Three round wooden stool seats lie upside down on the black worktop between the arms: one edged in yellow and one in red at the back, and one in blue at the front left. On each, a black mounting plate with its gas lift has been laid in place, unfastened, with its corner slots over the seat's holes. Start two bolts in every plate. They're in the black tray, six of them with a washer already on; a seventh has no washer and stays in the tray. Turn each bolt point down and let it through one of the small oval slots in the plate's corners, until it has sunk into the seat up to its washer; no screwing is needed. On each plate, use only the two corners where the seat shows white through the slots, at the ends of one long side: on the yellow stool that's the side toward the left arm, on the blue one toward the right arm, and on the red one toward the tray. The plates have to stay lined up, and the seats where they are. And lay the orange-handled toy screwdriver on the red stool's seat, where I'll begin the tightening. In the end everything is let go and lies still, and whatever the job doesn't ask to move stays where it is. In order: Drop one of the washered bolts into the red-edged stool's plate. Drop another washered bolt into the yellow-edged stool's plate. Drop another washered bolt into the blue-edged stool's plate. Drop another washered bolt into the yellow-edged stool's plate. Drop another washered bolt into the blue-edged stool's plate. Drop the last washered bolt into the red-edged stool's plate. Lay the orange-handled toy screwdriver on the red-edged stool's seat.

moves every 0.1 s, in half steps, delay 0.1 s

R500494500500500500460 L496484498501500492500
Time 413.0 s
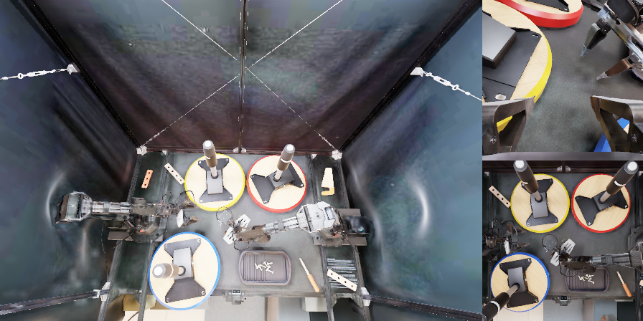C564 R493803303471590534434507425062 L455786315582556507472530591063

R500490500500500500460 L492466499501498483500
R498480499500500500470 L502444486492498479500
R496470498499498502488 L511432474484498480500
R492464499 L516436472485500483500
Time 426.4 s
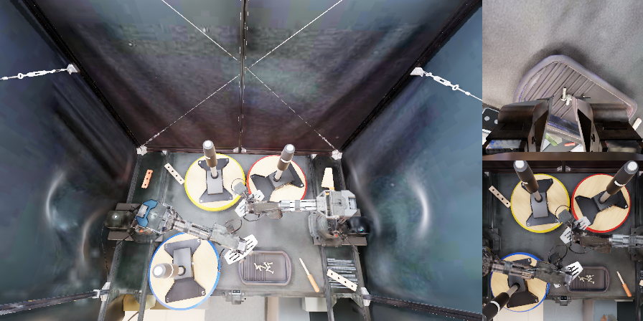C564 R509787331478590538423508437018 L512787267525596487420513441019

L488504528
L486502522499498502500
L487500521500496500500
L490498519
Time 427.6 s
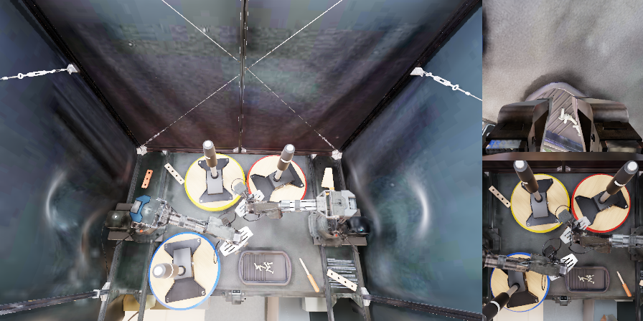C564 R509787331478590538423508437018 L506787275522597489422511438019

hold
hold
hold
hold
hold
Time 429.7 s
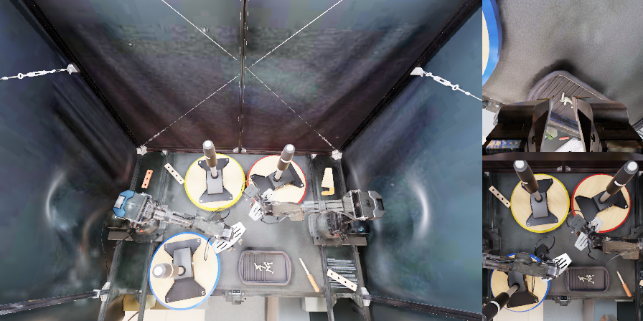C564 R519768325463585537438507422018 L500770276530595487423516439019

R530486480504480500500 L465458496
R534488477507478499500 L460452503500506500500
R536482472507474499500 L452442506501506498500
R526490479505480498500 L466460503
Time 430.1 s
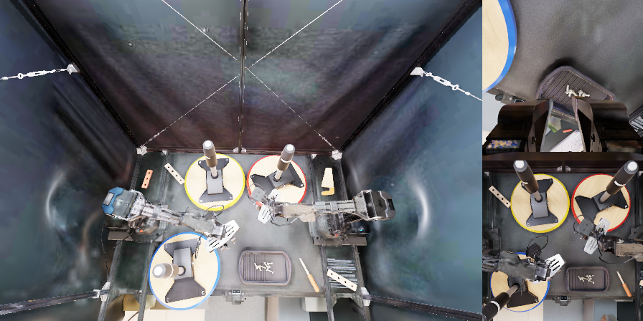C564 R525763321457584534449509414018 L493760276531594486421517441019

R527494481505480498500 L471464518503500503500
R531496478508476497500 L471464533503498508500
R532492475509474499500 L469452548503496508500
R522500479505482498500 L487462536
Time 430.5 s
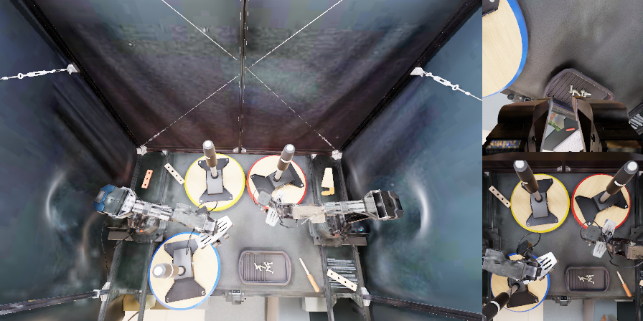C564 R530759318452582532461513409018 L486752280530595486421516441019

R521502481505482498500 L500474546502492505500
R523502482508478497500 L507482561501488507500
R526498474507474499500 L511482581502484510500
R519502480505480498500 L512490559501486507500
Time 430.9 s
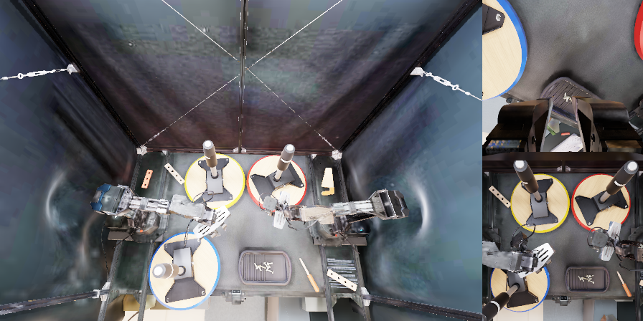C564 R534756315447579529475518405018 L485746291527596489424514436019

R518504479505480498500 L513496557501486507500
R520506478508478497500 L514502565501484509500
R524506475510474498500 L515504582502480512500
R518510479506480496500 L515506563501484509500
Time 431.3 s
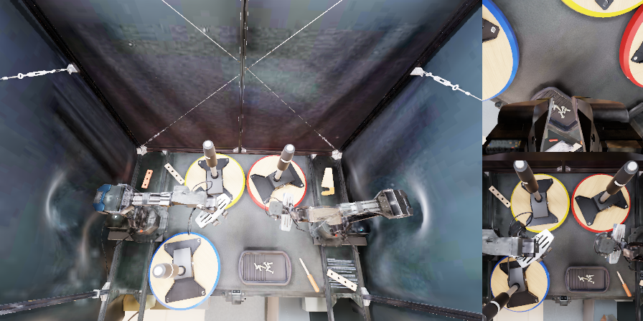C564 R537754312443578526486522403018 L485744301525596492430512430019

R519508475508476497500 L504502556500486504500
R524506469512468498500 L498496562501484503500
R530504460516460498500 L497498549501488503500
R529506458518458499500 L501498524500494500500
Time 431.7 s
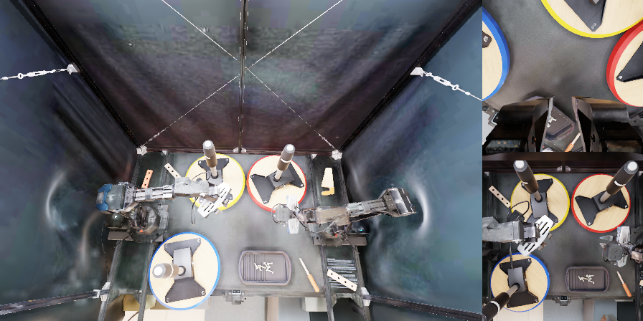C564 R541752308438575521502529404018 L485744312523597494436510423019

R528510460519458497500 L507498505
R525510461518460499500 L507502499
R523514462519460497500 L505504498
R521514461519460497500 L505504498
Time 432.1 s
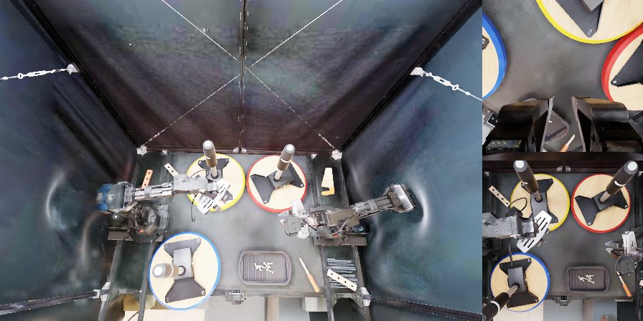C564 R547750302432572513525540412018 L484743314524597495438511422019

R519516460519460497500 L505504498
R517520459519460495500 L507504499
R515520459519460495500 L504504500
R515522459519460495500
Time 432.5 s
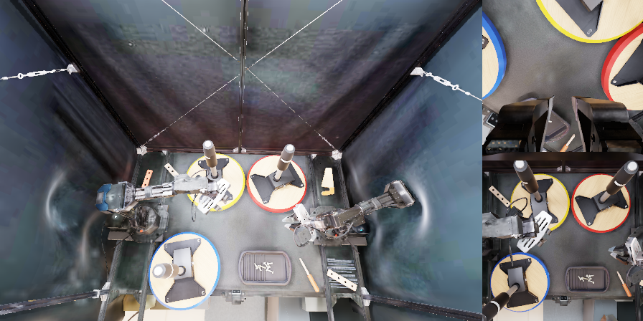C564 R550749296429570505546551427018 L485743314524597495438511422019

R513526460522460494500
R513528460522462494500
R511528459522462494500
R509528458523462492500
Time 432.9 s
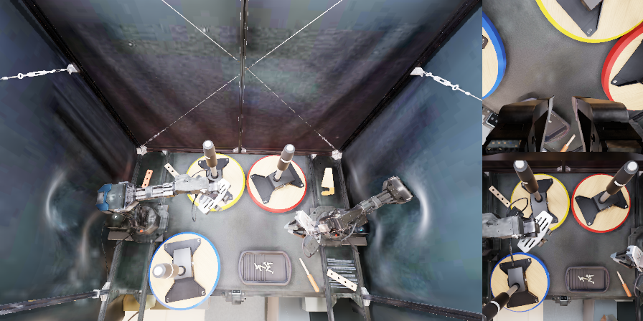C564 R553750289429570496562561451018 L485744314523597494438511422019

R507532457523462492500
R507534457524462490500
R507538457526462489500
R505540457526462489500
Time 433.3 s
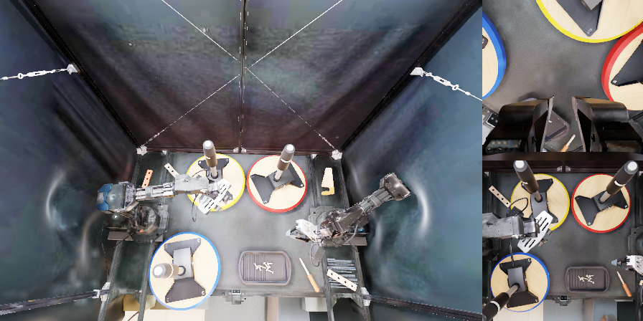C564 R554751283430571490571566473018 L485744314523597494438511422019

R503542458526464489500
R501542457526464489500
R501542457527464488500
R499542456527464488500
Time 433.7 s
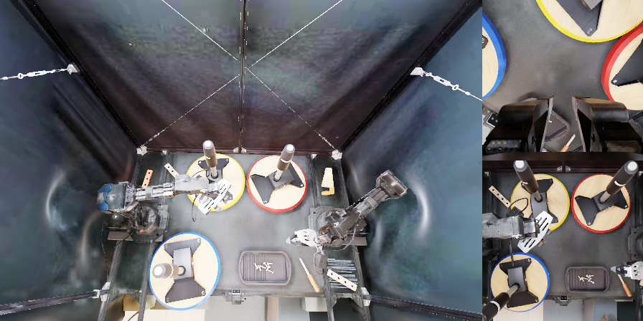C564 R555756277436575487576565502018 L485744314523597494438511422019

R495538456524464489500
R495538455524466489500
R493542456524466489500
R492544453527464488500
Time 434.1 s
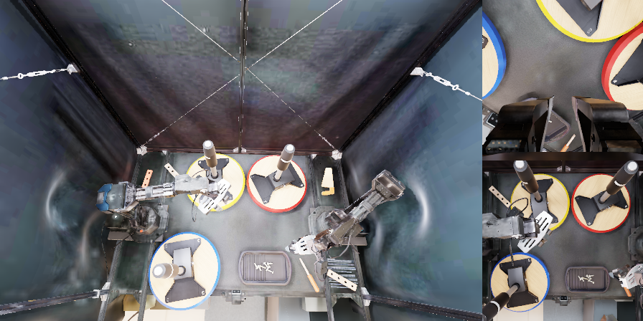C564 R555762270443581486575558533018 L485744314523597494438511422019

R489546454527466488500
R489548454526466485500
R486552455526466485500
R485554454526468485500
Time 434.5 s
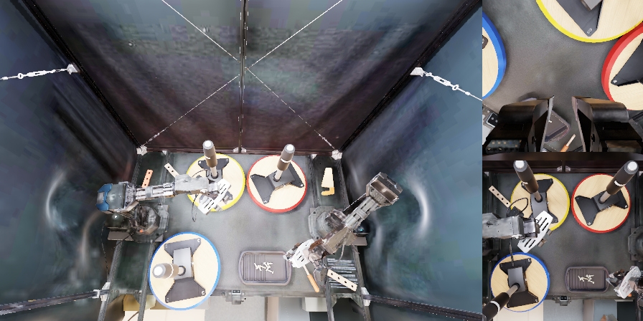C564 R553768264450586488569547555018 L485744314523597495438511422019

R483562454526468485500
R483566454527466483500
R480572455526466480500
R479578456526468480500
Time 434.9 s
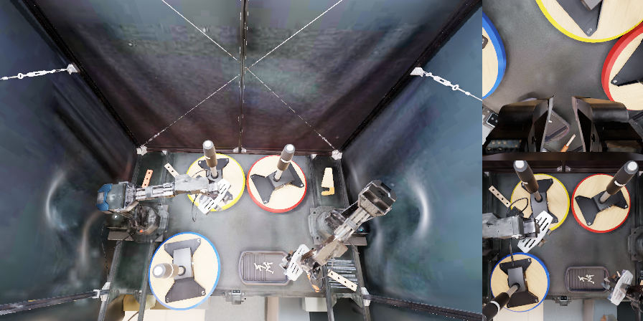C564 R549778256461592494556529578018 L485744314523597495438511422019

R481580462523474482500
R485574468518480484500
R489566476515484485500
R493556482513488486500
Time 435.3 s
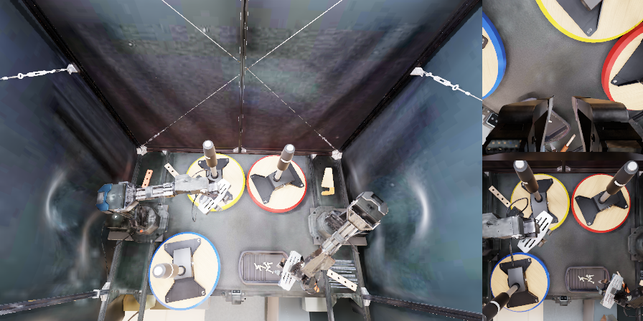C564 R546788251468595500547516587018 L485744314523597495438511422019

R497538488508494491500
R499534491506496492500
R502534494506498492500
R502532494506498492500
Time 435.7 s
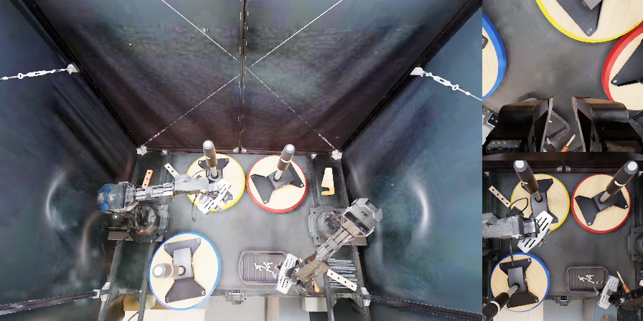C564 R545794250473596503543509590018 L485744314523597495438511422019

R502530494505498493500
R502530494505498493500
R503530497505498493500
R504530495506498492500
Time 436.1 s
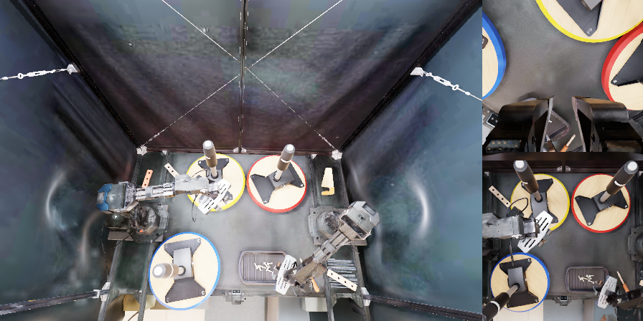C564 R544797249474597505543507590018 L485744314523597495438511422019

R502524494505498493500
R503520497504498495500
R507514499
R507512499
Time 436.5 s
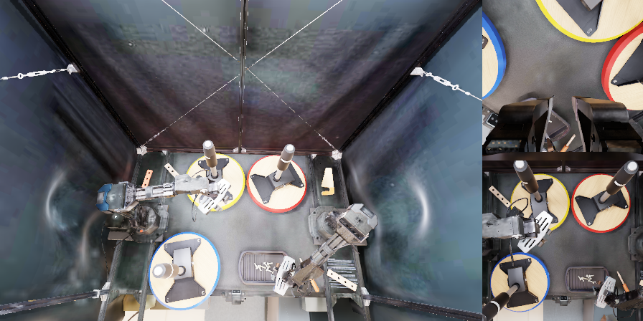C564 R544798249476597506542505591018 L485744314523597495438511422019

R507512499
R505512498
R505510498
R503504499
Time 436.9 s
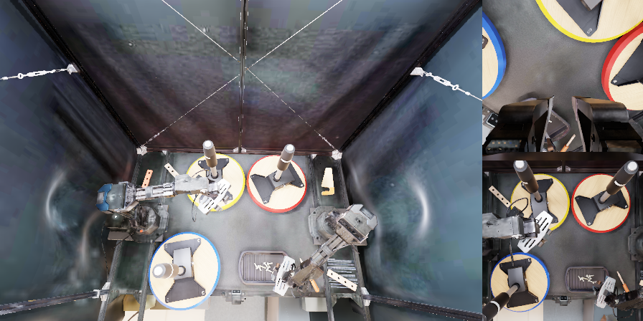C564 R544800249477597507542504591018 L485744314523597495438511422019

R502504501
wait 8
R500512500
R499524502503500497500
R499522502
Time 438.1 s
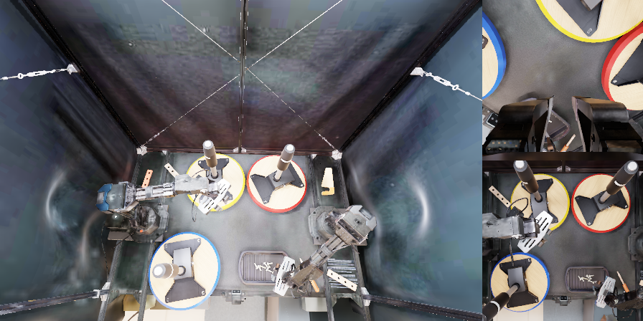C564 R545801248478597507542503591018 L485744314523597495438511422019

R499518502
R497516501
R499518502501502498500
R501516503
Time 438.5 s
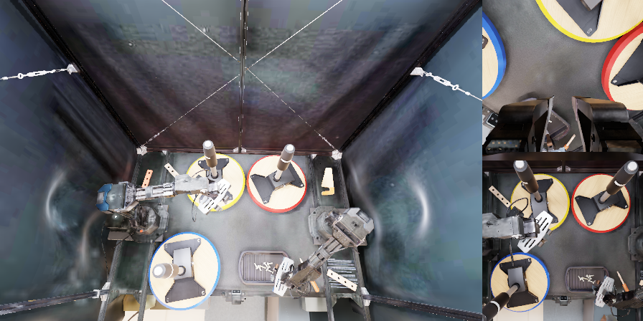C564 R544804248479597508541502591018 L485744314523597495438511422019

R500516504
R499516502
R498514504503504499500
R500512504
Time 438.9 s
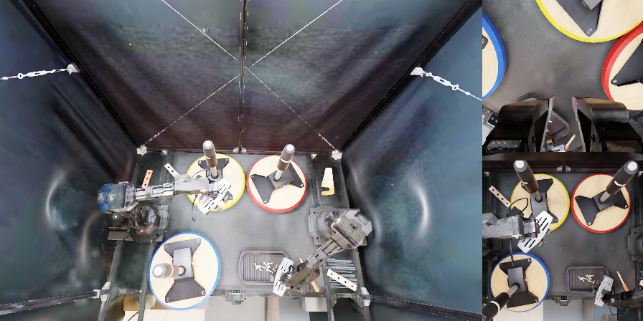C564 R545808248480598509542500591018 L485744314523597495438511422019

R503508503
hold
hold
hold
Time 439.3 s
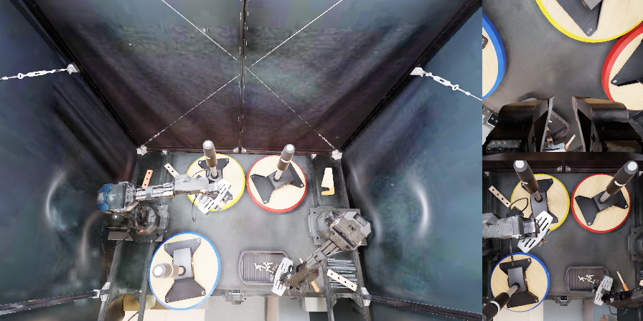C564 R545809249480598510542499591018 L485744314523597495438511422019

hold
hold
hold
hold
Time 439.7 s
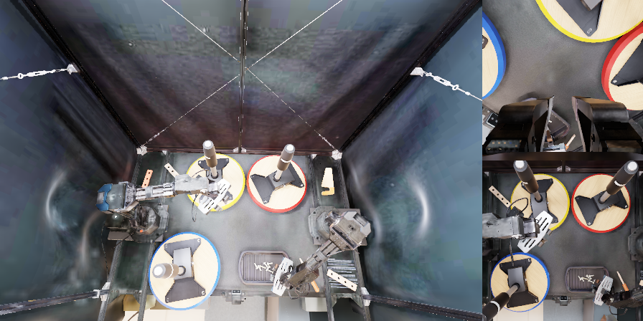C564 R545809249480597510543499590018 L485744314523597495438511422019

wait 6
R498500499500500500481
R500500500500498500481
R498500499500500500489
R499500502500500500489
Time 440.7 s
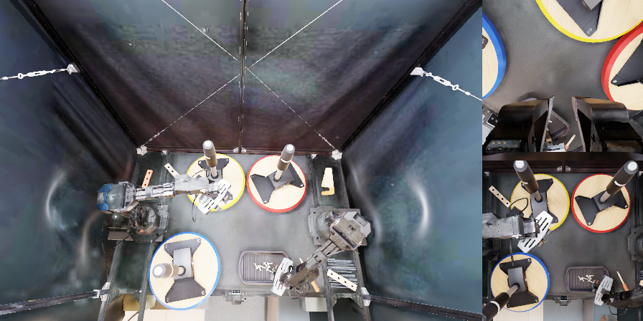C564 R545809249480597510543499591011 L485744314523597495438511422019

R499500502500500500489
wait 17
R500492500
R499486502
R503470499
R499454497
R503440512488508502490
R509436530482516501490
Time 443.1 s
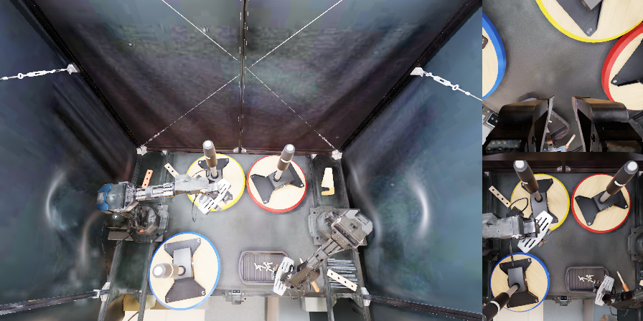C564 R545805249481598511543498590011 L485744314523597495438511422019

R519448553477524499490
R526460567473528497490
R523474553478524500490
R523478553478524500495
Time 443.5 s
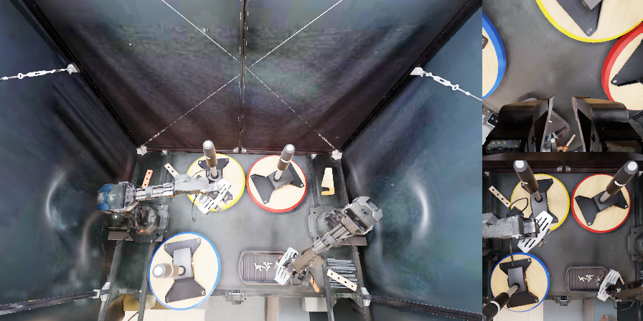C564 R548796258482598500554510583002 L485744314523597495438511422019

R530480558475526498500
R522484551479524498500
R525486554477526497500
R532486559474526495500
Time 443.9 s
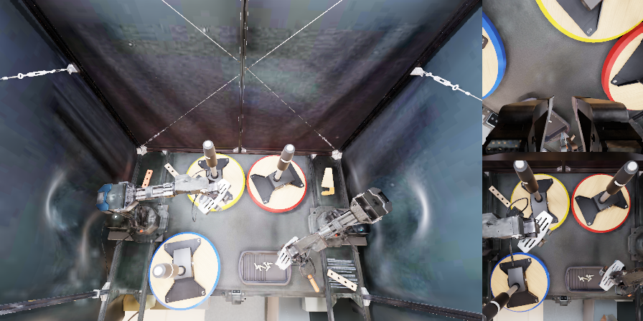C564 R552793268482598490565520573000 L485744314523597495438511422019

R522488551479524498500
R523492553477526497500
R530490556474528495500
R525494550478526495500
